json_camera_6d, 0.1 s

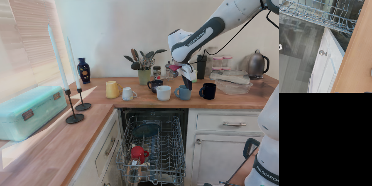R 301 -37 917, 36 82 45, -17 -41 89, 33. Camera 473, -6 -92 -39
{"arm": {"position": [0.301, -0.037, 0.917], "rotation": [-0.915, 0.402, 0.012, -0.170, -0.414, 0.894], "gripper": 0.033}}

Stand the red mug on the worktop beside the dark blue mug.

{"arm": {"position": [0.267, -0.015, 0.883], "rotation": [-0.959, 0.283, -0.028, -0.148, -0.413, 0.899], "gripper": 0.033}}
